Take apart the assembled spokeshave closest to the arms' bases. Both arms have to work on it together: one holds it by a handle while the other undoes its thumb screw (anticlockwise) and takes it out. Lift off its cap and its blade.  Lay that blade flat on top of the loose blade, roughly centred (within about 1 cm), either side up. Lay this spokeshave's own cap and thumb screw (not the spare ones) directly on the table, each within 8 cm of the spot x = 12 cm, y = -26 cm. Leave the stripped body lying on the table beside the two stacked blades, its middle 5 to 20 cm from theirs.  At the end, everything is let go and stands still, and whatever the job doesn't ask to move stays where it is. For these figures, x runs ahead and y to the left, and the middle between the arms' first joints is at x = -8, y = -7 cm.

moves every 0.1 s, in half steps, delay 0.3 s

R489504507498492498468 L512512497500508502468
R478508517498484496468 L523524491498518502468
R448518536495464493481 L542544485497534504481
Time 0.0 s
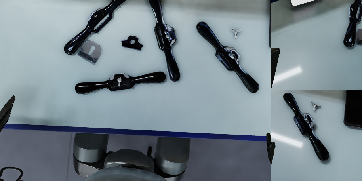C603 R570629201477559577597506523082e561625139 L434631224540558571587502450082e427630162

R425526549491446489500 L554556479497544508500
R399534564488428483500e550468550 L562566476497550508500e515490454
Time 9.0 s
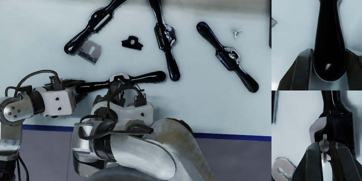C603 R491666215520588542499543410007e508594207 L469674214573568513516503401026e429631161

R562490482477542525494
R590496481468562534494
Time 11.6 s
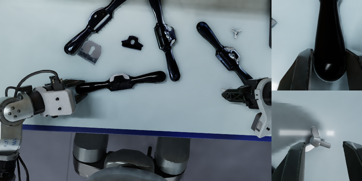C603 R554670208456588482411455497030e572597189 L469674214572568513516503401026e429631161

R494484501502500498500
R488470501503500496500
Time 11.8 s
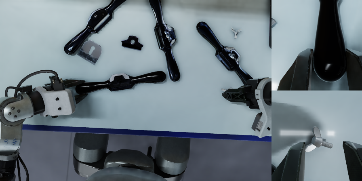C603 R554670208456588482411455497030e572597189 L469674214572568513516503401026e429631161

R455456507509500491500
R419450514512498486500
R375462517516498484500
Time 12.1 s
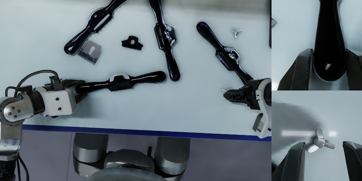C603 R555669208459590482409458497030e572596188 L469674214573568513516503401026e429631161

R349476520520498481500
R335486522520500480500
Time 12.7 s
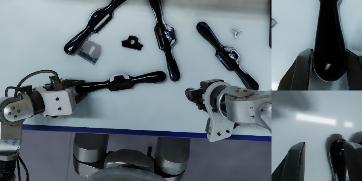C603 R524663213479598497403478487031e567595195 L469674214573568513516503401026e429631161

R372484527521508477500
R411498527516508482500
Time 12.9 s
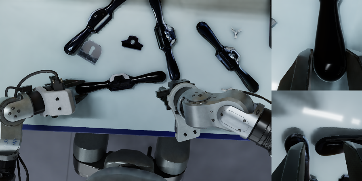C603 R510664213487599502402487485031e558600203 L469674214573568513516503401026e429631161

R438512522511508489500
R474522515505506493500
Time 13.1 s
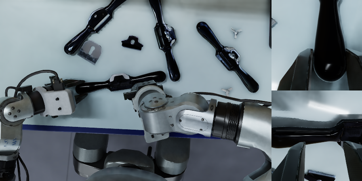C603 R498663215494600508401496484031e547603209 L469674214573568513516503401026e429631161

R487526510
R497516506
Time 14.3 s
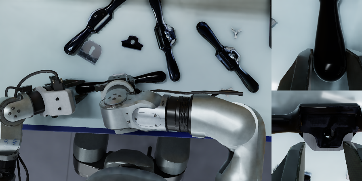C603 R491668217501599512401502487031e536607211 L469674214573568513516503401026e429631161

hold
hold
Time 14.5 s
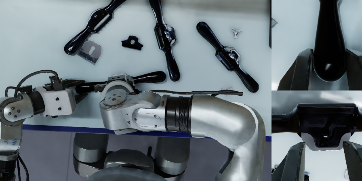C603 R490668217500599512401502487031e536607211 L469674214573568513516503401026e429631161

R497508504
R495516509
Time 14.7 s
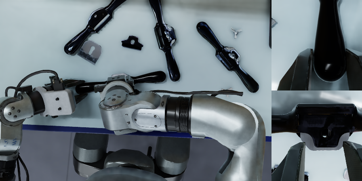C603 R490668217500599512401502487031e536607211 L469674214573568513516503401026e429631161

R497518508
R505516505
R504510502
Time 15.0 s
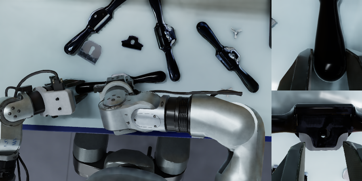C603 R489668217499599513401501486031e535607211 L469674214573568513516503401026e429631161

R504508500
R504506500500502500493
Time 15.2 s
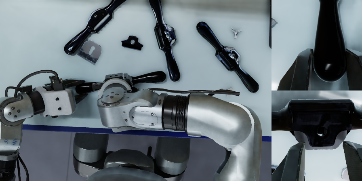C603 R489669218500599513401501487031e535608211 L469674214573568513516503401026e429631161

R504506500500502500493
R504506500500502500486
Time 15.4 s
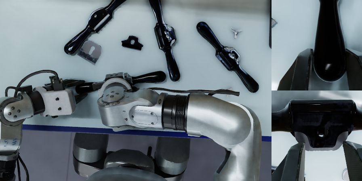C603 R489670218500599513401501487031e534608211 L469674214573568513516503401026e429631161

R502504498500500498487
R502504498500500498491
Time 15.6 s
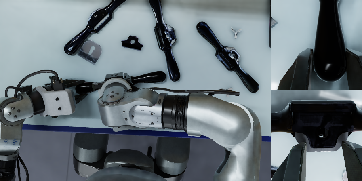C603 R489670218500599513401501487025e535608211 L469674214572568514516503401026e429631161

R502504498500500500493
R502504498498500500493
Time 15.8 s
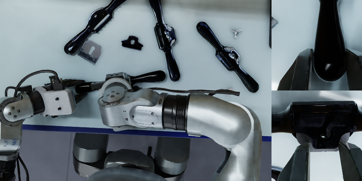C603 R489670219500599513401501487022e535608211 L469674214572568514516503401026e429631161

R502504498
R502504498
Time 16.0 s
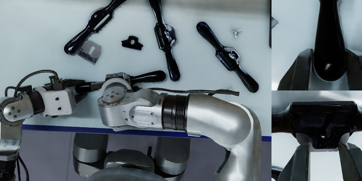C603 R489670219500599513401502487022e535608211 L469674214572568514516503401026e429631161

R502504498
R502504498
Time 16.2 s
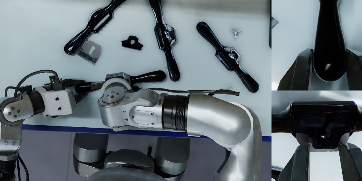C603 R489670219499599513401501487022e535608211 L469674214572568514516503401026e429631161

R502504498
R502504498
R502504498
R502504498
R502496500
R500486502
R504462502
R506440503
R550452496486500498490
R591474489473500497490
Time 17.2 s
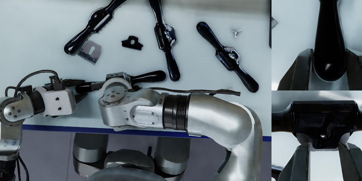C603 R490668219500599514401502487022e535606211 L469674214572568514516503401026e429631161

R627492487463498494490
R630500478457494497490
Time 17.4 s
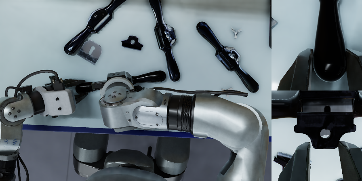C603 R492663220500599512401502488022e539604211 L469674214572568514516503401026e429631161

R636504478455494497490
R643506481457496495490
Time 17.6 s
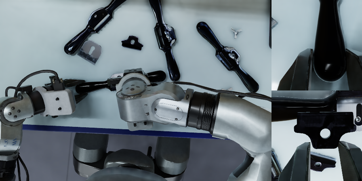C603 R505662220503600503401503490022e547601210 L469674214572568514516503401026e429631161

R627516483463498496490
R613524486469498498490
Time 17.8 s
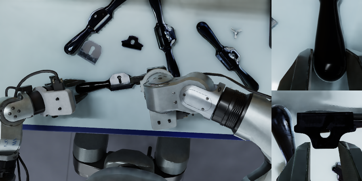C603 R516663219504600491401503488022e553599207 L469674214572568514516503401026e429631161

R584538494483498496490
R564544498494498497490
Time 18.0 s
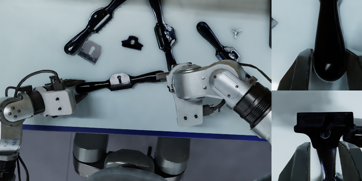C603 R528664217504598479401502487022e556599205 L469674214572568514516503401026e429631161

R531538502
R519530508
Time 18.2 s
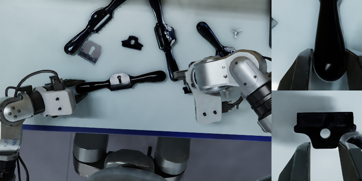C603 R536667216505596472401502487022e557601204 L469674214572568514516503401026e429631161

R507514507502500498515
R505506505502502498515
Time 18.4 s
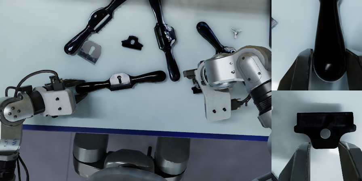C603 R539672215505596471401501486022e557604204 L469674214572568514516503401026e429631161

R504498503500502498511
R502498504
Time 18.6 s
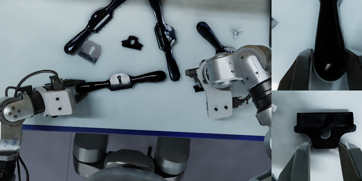C603 R539674216506596472401502486025e557606204 L469674214572568514516503401026e429631161

R504498502
R504498502
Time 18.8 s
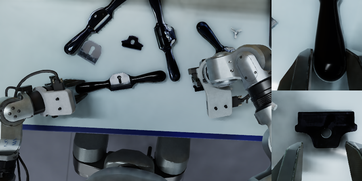C603 R539674216506596472401502486035e557606204 L469674214572568514516503401026e429631161

hold
hold
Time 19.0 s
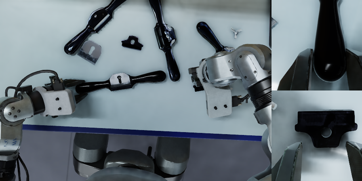C603 R539674216506596472401502486035e557606204 L469674214572568514516503401026e429631161

hold
hold
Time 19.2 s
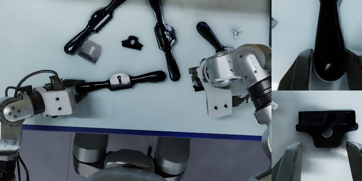C603 R540674216506596472401502486035e557606204 L469674214572568514516503401026e429631161

hold
R496486500
R494472501502500502500
R478450499504500502517
R461436497506498503517
R417452494509498505510
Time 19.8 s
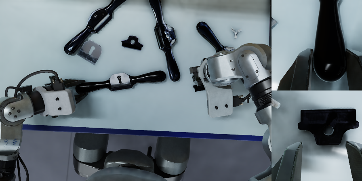C603 R540671217506596472401503487035e557604204 L469674214572568514516503401026e429631161

R382476492511500505500
R360494491513502505500
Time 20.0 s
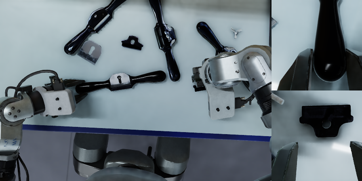C603 R538666218506597475401503487051e558600204 L469674214572568514516503401026e429631161

R356496495517502504500
R359496499517504504500
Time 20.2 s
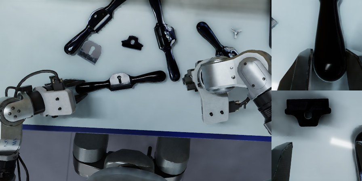C603 R528663217505598478401502486052e557599205 L469674214572568514516503401026e429631161

R359494503519504506500
R379496502517504506500e422520517
